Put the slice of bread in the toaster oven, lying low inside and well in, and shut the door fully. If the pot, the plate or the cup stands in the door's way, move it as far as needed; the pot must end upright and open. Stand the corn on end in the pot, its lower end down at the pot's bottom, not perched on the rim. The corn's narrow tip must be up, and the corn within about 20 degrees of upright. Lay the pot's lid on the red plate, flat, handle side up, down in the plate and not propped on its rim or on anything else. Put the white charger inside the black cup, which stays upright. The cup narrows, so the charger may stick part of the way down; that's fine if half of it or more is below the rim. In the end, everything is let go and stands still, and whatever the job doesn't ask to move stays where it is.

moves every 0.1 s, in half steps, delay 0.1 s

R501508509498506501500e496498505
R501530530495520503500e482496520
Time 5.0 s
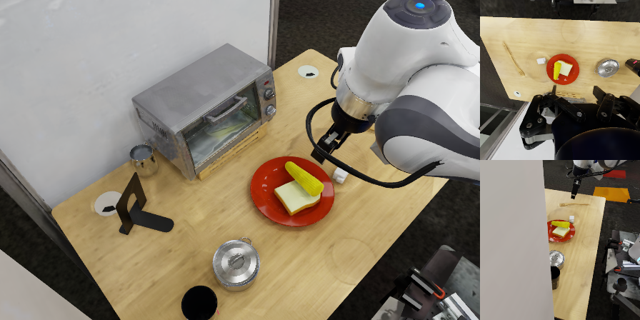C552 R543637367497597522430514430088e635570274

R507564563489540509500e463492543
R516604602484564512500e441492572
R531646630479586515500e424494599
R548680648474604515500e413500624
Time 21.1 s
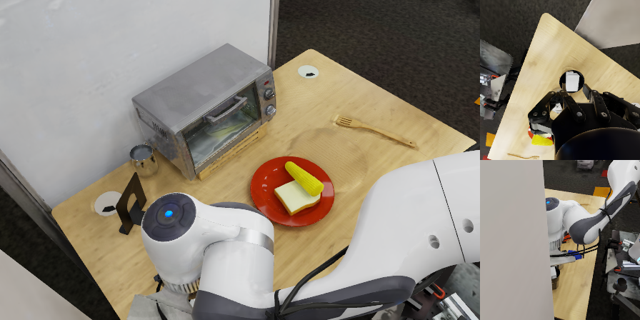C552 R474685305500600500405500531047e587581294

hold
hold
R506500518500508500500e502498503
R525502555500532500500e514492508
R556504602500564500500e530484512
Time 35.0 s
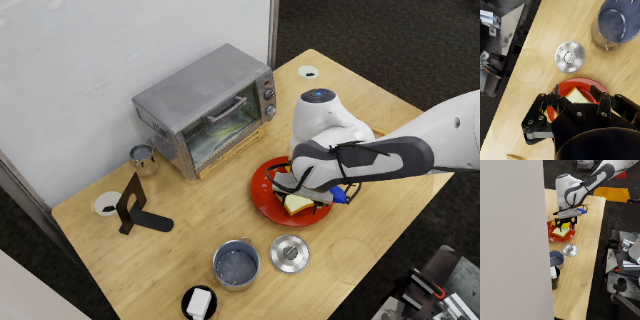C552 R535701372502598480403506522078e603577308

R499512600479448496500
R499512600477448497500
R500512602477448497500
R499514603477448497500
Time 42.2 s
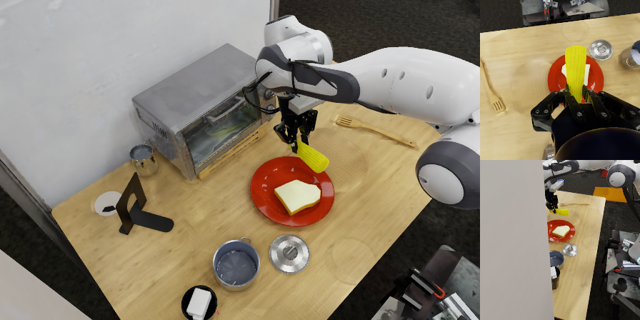C552 R539685409523591464417499444034e589603337

R509496495494500494490
R507500496494500494490
R505498497497500495490
R503496501
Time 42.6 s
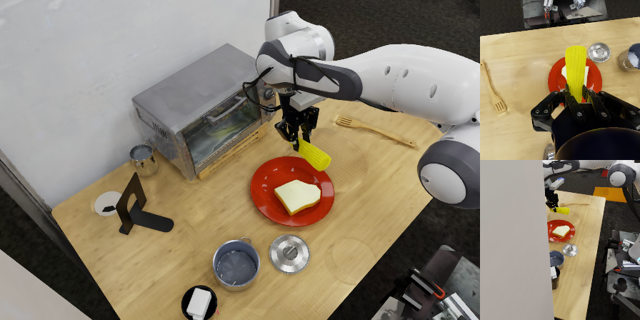C552 R540685408525589463417500444034e589603337

R501494502
R501496502
hold
hold
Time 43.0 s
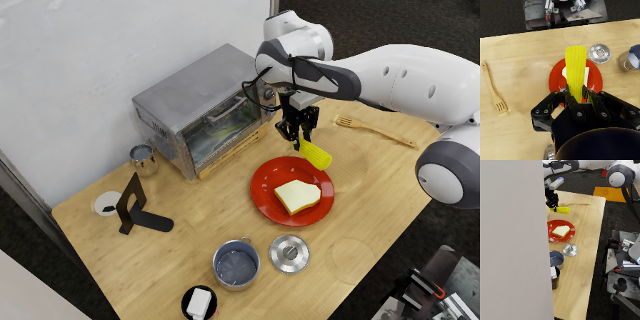C552 R540685409525589463417500444034e589603338

hold
R492500486499494510490
R483500475500488519490
R473500458499478533490
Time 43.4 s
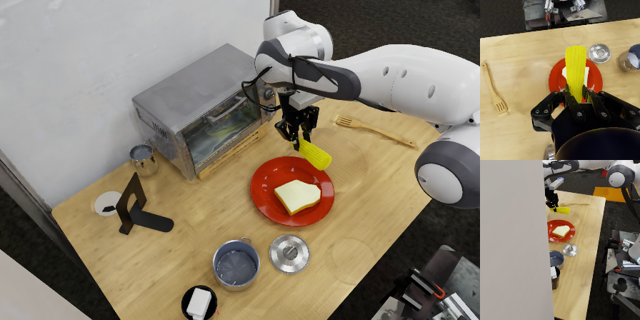C552 R538685408524590463418498442034e590601337

R468498442500472544490
R469494428497468550490
R475492419498468552490
R478492416498468555490
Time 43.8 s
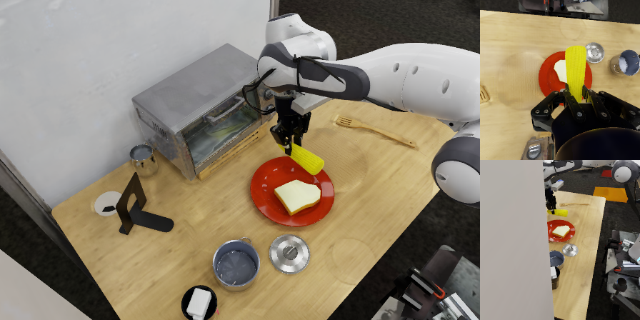C552 R530685402510593465430481431034e594595332

R481494413499468554490
R481496413500466556490
R482498415500466556490
R483498417502468555490
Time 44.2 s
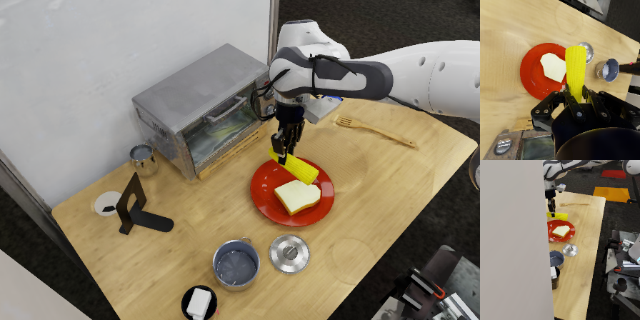C552 R525685393494593464447466422034e599587326

R484498421502468555490
R483498424504470554490
R484496426504470554490
R483496429504470554490
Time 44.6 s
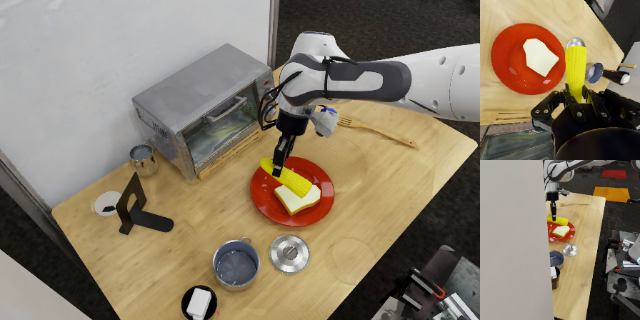C552 R519684383478589459470454416034e603582322

R483496429504470554490
R482496431506472553490
R482498434506472553490
R481498437507472554490
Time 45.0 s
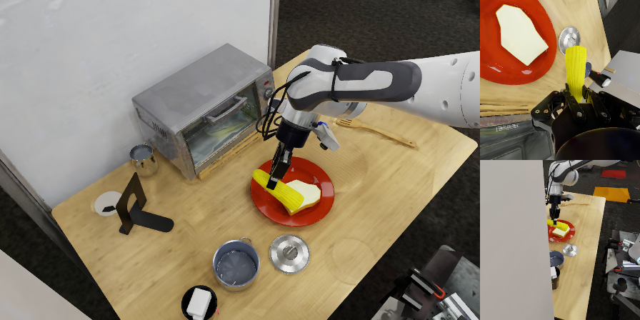C552 R513684372462579452500448415034e605580319

R482498439507474554490
R483498440507474554490
R484498442507474551490
R483496440507474551490
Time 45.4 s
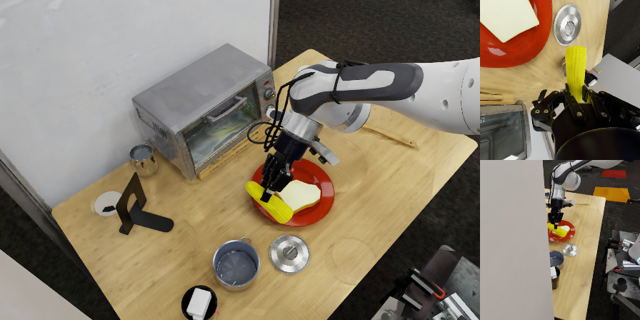C552 R508684364453569446523450416034e606580318

R480496440506474553490
R480496440503474552490
R480498442503474552490
R478502443503474552490
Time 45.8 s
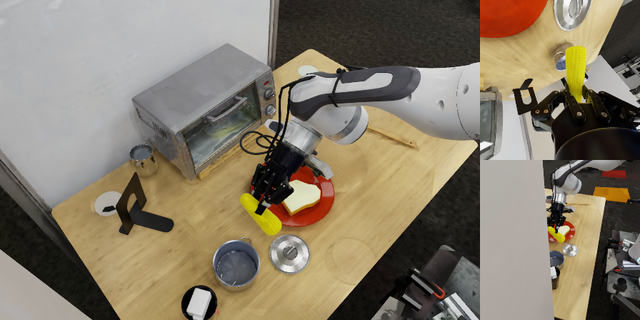C552 R503682354447557438547459422034e605580319

R476502444501474553490
R475502445501474553490
R474502448501474553490
R473500455500476551490
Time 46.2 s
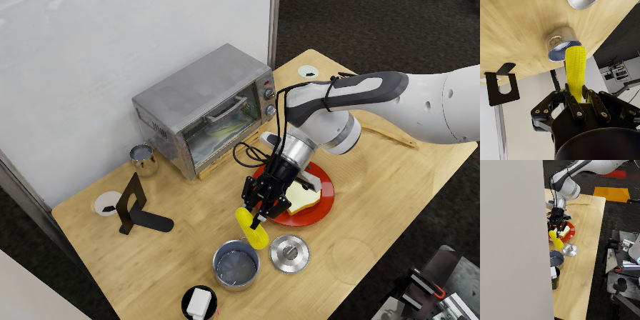C552 R498682343445542428569474433034e603583323

R474500464502478546490
R476500475501484541490
R484500489501492530490
R486498492501494525490
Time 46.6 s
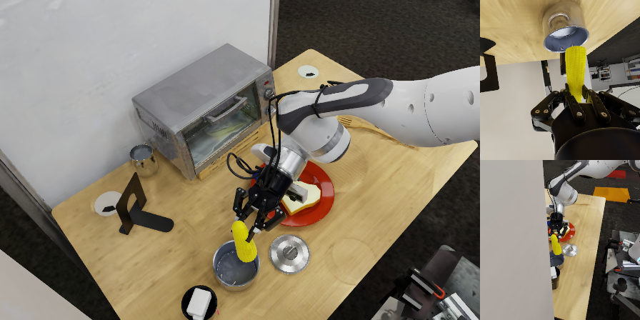C552 R494682337447533422579486441034e601586327

R490498494502496522490
R489498493502496522490
R489498493502496522490
R489500493501496521490
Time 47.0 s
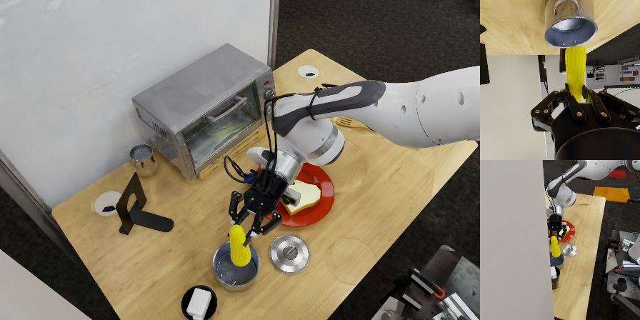C552 R493682335449529419583492444034e600588328

R489500493501496521490
R491502496500498519490
R494502501499500514490
R497504507500504512490
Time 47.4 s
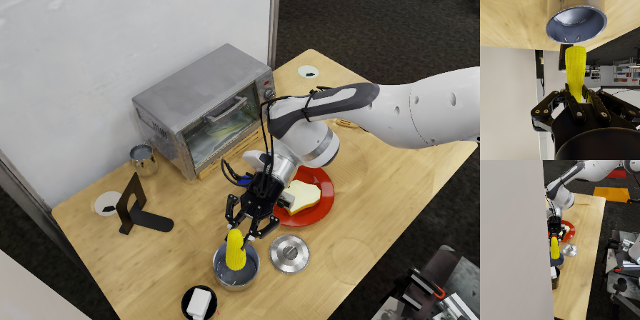C552 R492682333451526417585497448034e599590330

R498502508501504509490
R501502509501506506490
R501500509501506506490
R501502506500504504490
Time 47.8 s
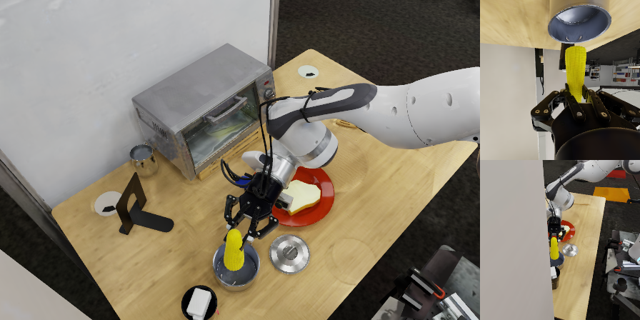C552 R491681334450524417585499448034e599590331

R505504504
R504506500
R505504497
R505504497
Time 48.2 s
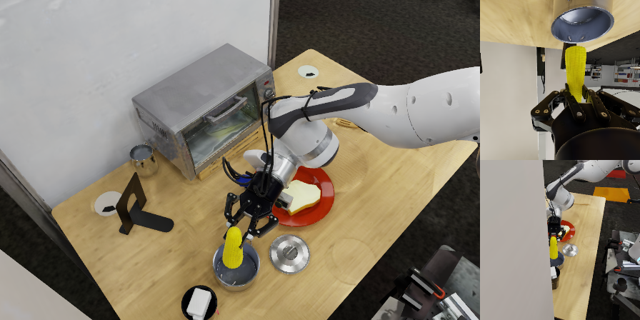C552 R491682335448523418585500447034e599591331

R504502495
hold
hold
hold
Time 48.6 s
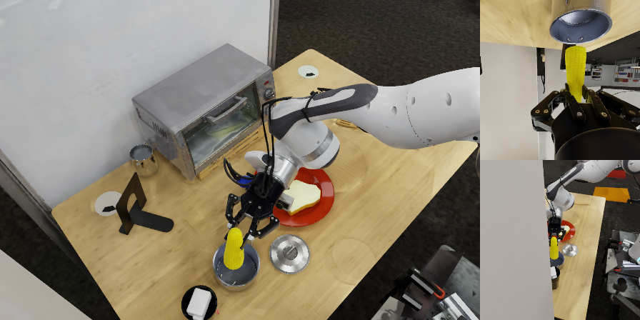C552 R491682334448523418585500447034e599591331

hold
R500528500503500498490
R498556501505500497490
R499562503505502497490
R498574504
R496574505505500497490
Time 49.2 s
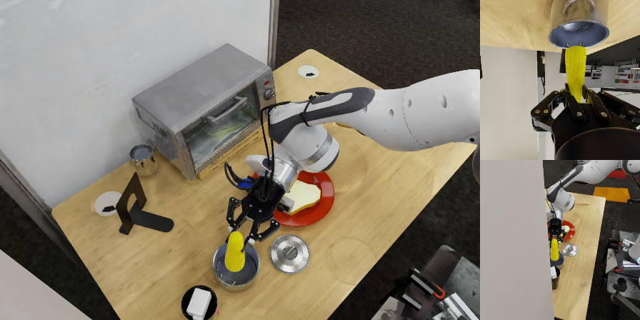C552 R492688334448525418584500446034e598592332

R494570506
R492556507
R492548507
R491544508
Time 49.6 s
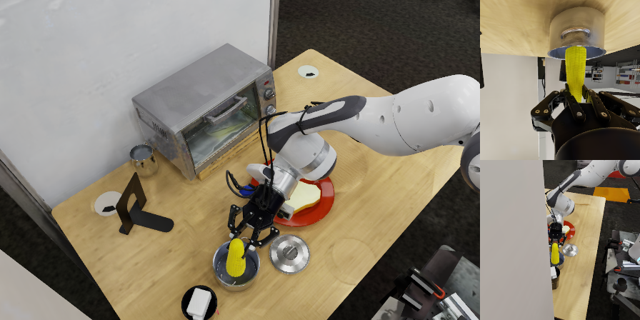C552 R492695333447525419584499445034e596595334

R492540510
R492540510
R490538511
R490538511
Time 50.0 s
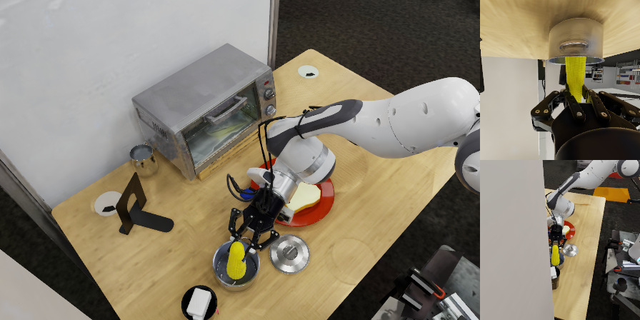C552 R493698333447526419584499445034e595596335

R489538509
R489532509
R489528509
R490522511
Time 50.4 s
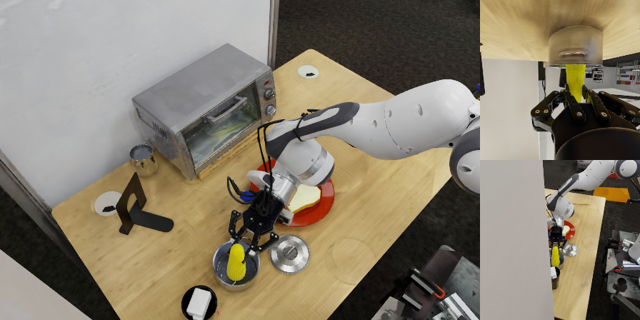C552 R493700333447525419584499445034e595597336

R490520511
R490518511504496500540
R492518510504496500540
R492516507503496498540
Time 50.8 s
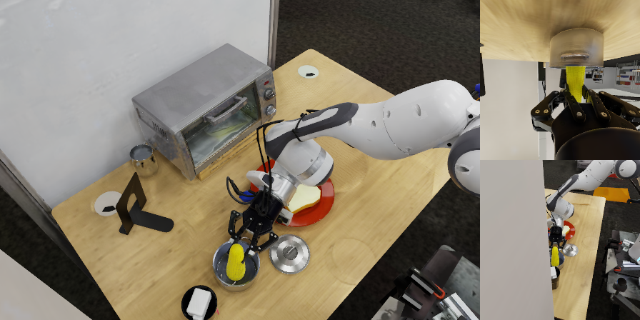C552 R492701334447526419584500446042e594598337

R493512504502498499540
R497506502500500500538
R498502501499500498529
R500498500499500498520
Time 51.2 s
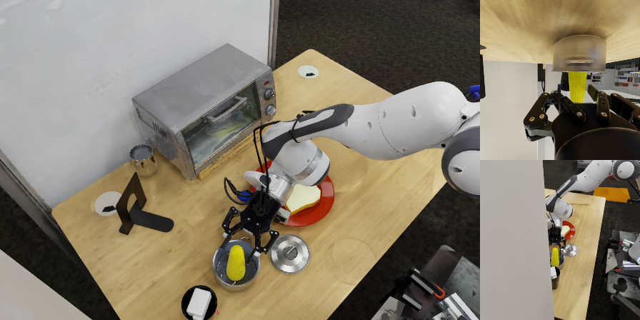C552 R491703335448527419584500446082e593600338

R502496499499500498510
R501494497
R501496497
R502496499
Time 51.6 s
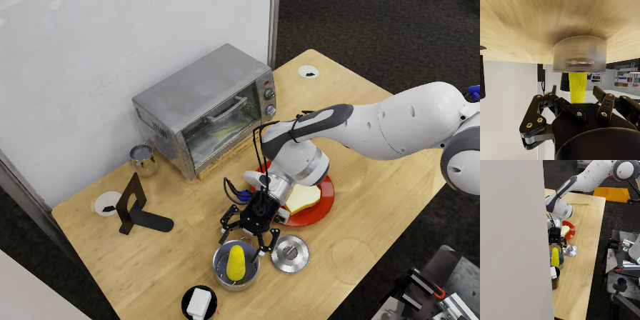C552 R491703335449527419585500447088e593600338

R502496499
R503496501
R503496501
R503496501
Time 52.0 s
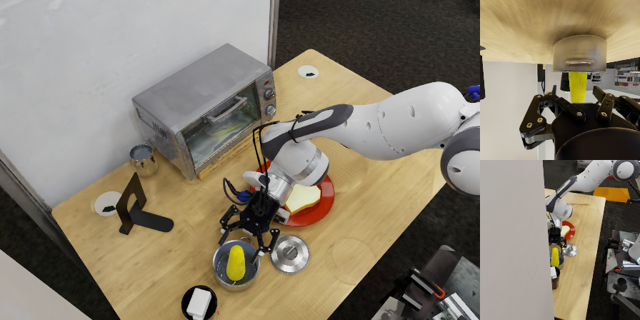C552 R491703335449527419584499446088e593600338

R503496501
hold
hold
hold
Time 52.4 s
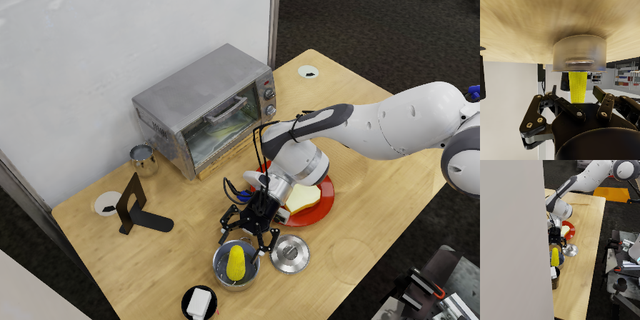C552 R491703335448527419584499446088e594600338

hold
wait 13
R510474517
R520448534
R535412558504500500460
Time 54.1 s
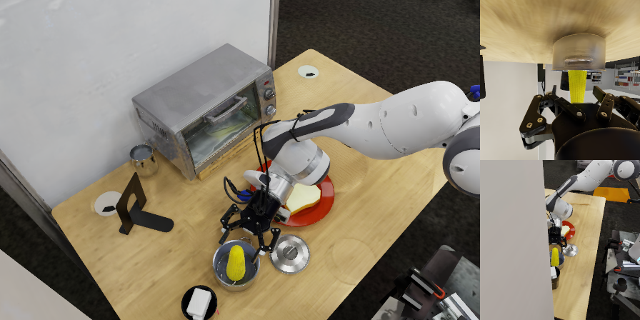C552 R492700337448527419584500446087e596597337

R543388577506502499460
R532394586520506490460
R514412587531510482469
R499432580540510477479
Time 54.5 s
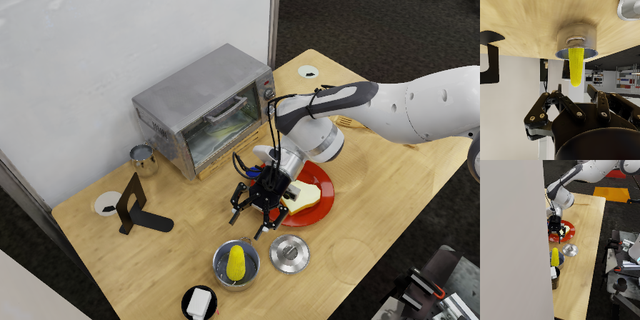C552 R498685349447537424582501443052e601590331

R485446576545512473488
R479456575547514474500
R477460579547514474500
R478462581547516474500
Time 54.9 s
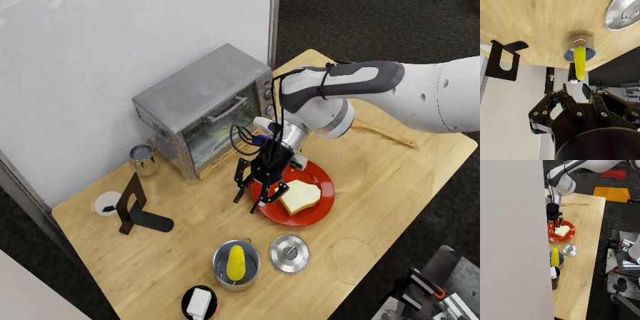C552 R497678359449558437579503439045e603584323

R477460583547516474500
R477460583547516474500
R476458584546516475500
R476458584547516477500
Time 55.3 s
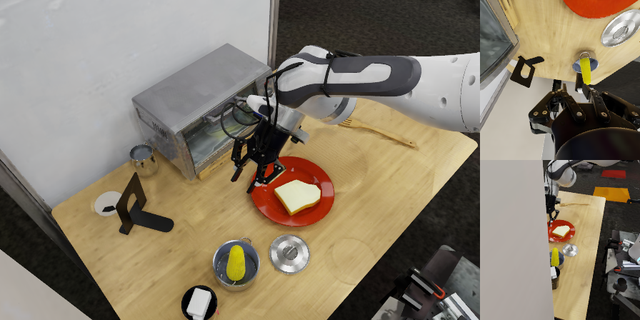C552 R495671372455580461575509434045e604579316

R474460585547516477500
R474460585546514475500
R474460585546514475500
R472460586544516476500
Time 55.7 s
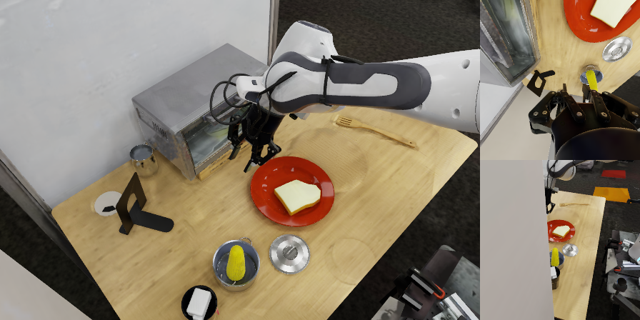C552 R494664383465593485572516432045e603578313

R470460587545516478500
R470462587545516478500
R469464588545516478500
R464466589544516476500
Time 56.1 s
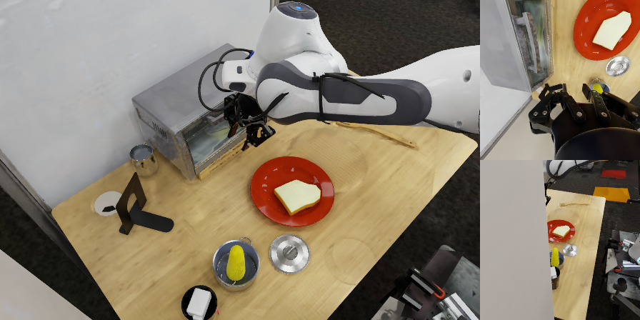C552 R494657393476597508569523432045e601579311

R461468591544516476500
R459472592544516476500
R461474591543516474500
R465480590543516474500
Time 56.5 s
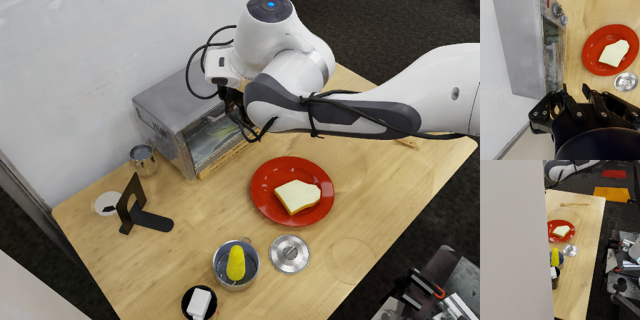C552 R492649407490593536567533434045e595581312

R465486586542516473500
R467498566530512480500
R469524546520510486500
R472542531511506491500
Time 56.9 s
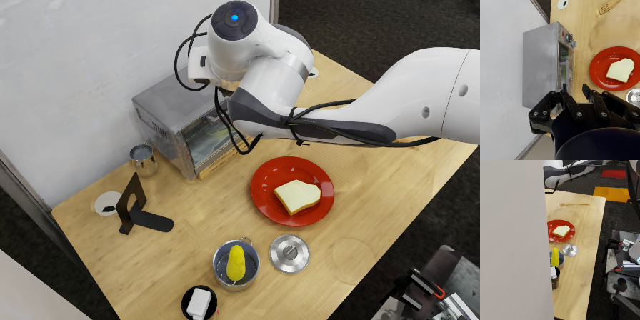C552 R490646414500587550567537436045e590585313

R479550524508506493500
R478550518506504494500
R477544516504502495500
R475540513
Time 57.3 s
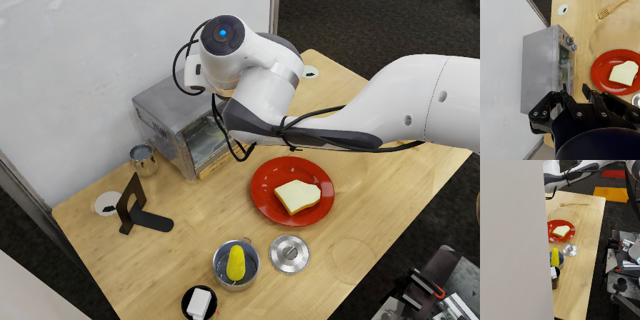C552 R491651416504586552567536435045e588587315

R475538513505500497500
R473536514
R473538514
R474536511
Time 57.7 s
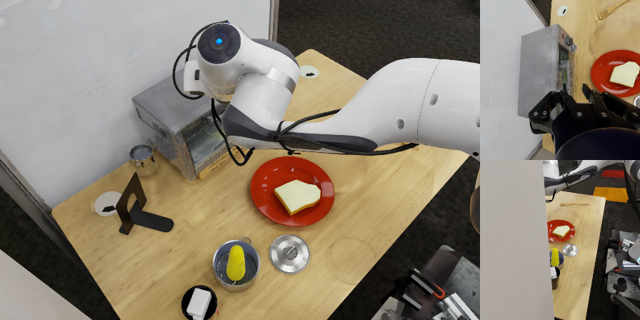C552 R491654417505585553567536435045e587588315

R476530510
R476524507
R476520507
R478520506
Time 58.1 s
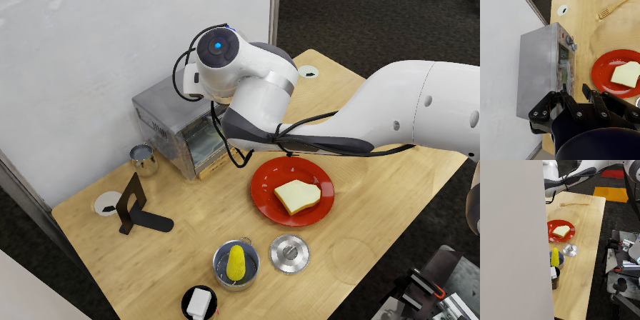C552 R490656418505585553567536435045e585589316

R478518506
R484514505
R490506506
R496498505
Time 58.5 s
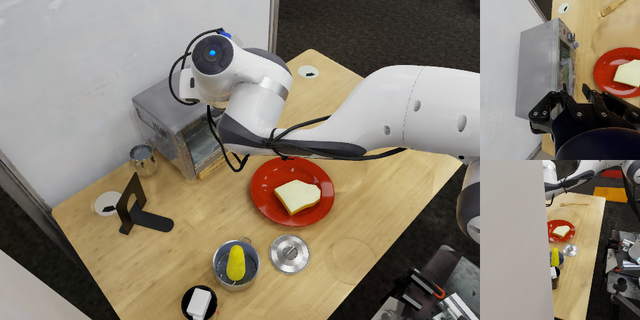C552 R487658418505584553567537436045e584590316

R501494502
R504496500
R505498497
R504500495
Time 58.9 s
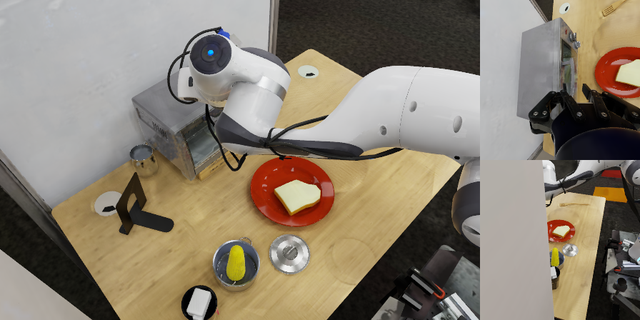C552 R487658419505584554567537436045e583591316

R504500495
R504500495
R504500495
R504500495
R504500495
R504500495
R504500495
R504500495
R504500495
R504500495
R504500495
R504500495
R502500496
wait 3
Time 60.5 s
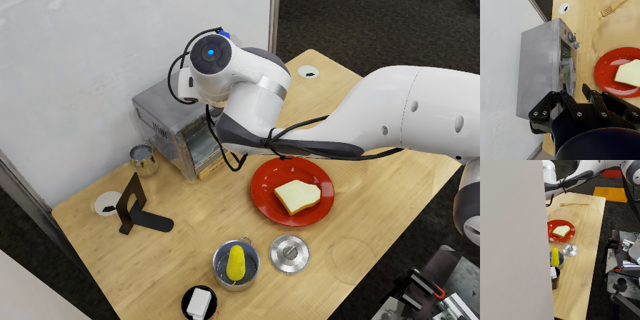C552 R487657418505584554567537436045e584591316

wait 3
R502518511502502499500
R502534520503504498500
R504542526
R502544534504504500500
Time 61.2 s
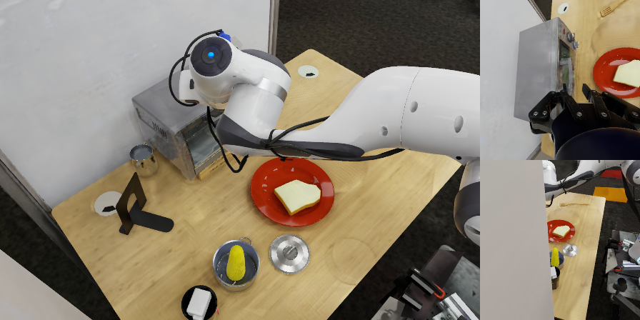C552 R489660418507584553567535435045e583591317

R496542537505504501500
R491540540507502503500
R490538538506502506500
R492538537506502506500
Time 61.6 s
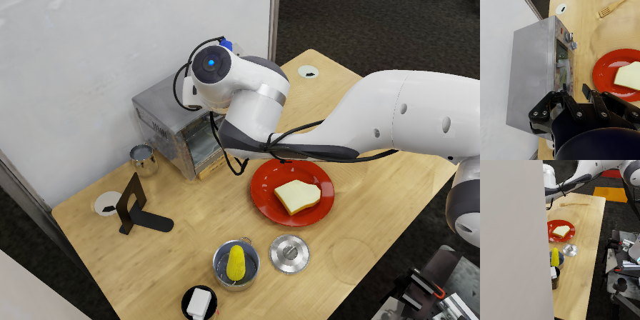C552 R490665421508584553567534435045e583592318

R491528531506502506481
R489518525505500504481
R505518501511500510483
R524522481515502514494
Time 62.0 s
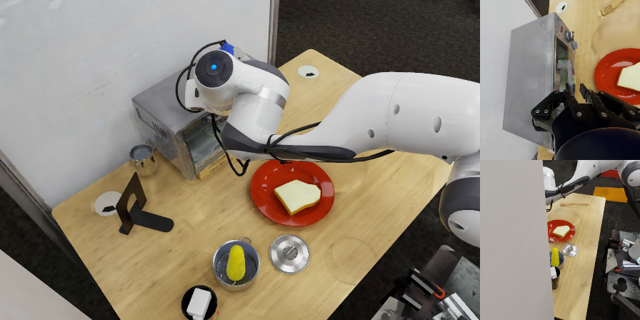C552 R490668423507583555567537436026e583592318

R545534462520502518500
R562540444520504518500
R570544433519504521500
R574548428519504521500
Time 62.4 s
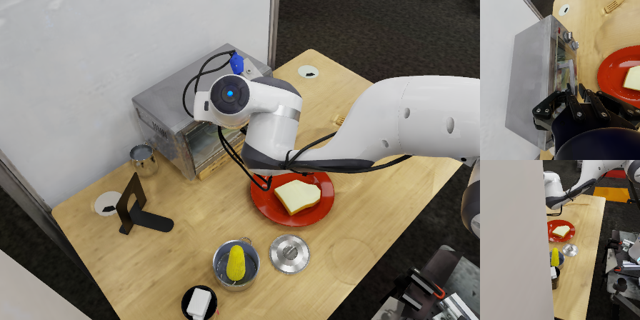C552 R495672419502577563564548440026e588587314

R569552429518502522500
R564556432518502522500
R557558438516502523500
R551560444516502523500
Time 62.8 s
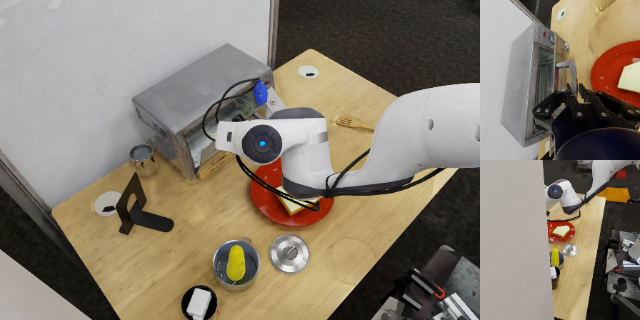C552 R506682409496569572558560446026e593581308

R541562452517502525500
R537564460517502525500
R529566467517502525500
R521568473517502525500
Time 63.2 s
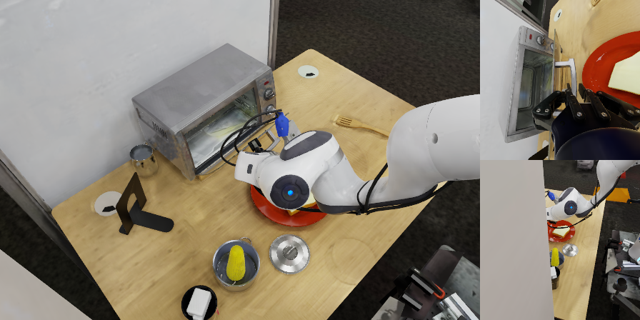C552 R512692403490562578553569451026e594580307

R514570480519502524500
R510574489520504523500
R502578496522506522500
R497580502523504523500
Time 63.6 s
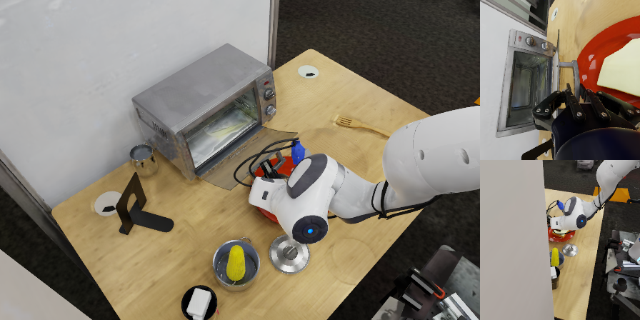C552 R517705398485553583544579457026e590582306

R489556509517504518511
R484530512512502512511
R485494490507500508510
R486466469507500508500
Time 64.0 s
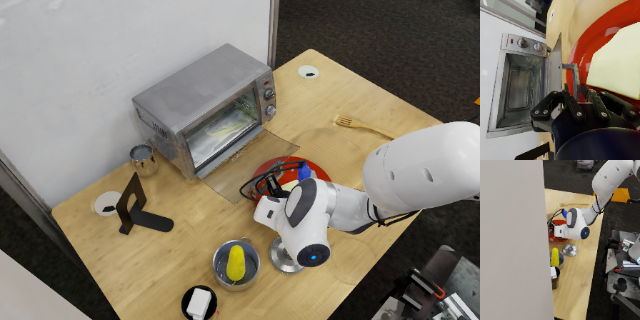C552 R518711397484549586540582460038e586585306

R494438443506500506500
R506416424506500506500
R511384440
R512358465
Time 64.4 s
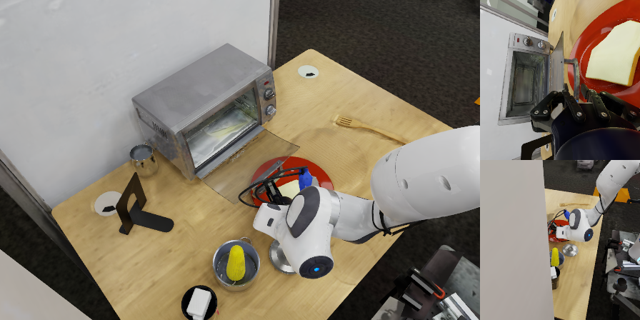C552 R516702387481547586539584462038e594579301

R512342488
R512336500
R511340503
R511344503
